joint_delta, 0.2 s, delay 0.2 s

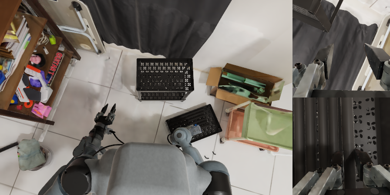R joints -90 71 9 108 74 7 76, 204 -273 81, 15 -34 -93, -91 -42 0, 17. L joints 132 -50 -34 -142 128 4 17, 292 203 380, 87 -21 -45, 0 91 -42, 46. Camera 108 9 1445, 22 1 -98, 6 -100 0

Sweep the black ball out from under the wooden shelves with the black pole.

R435471499626484484482483 L500500500500500500500499
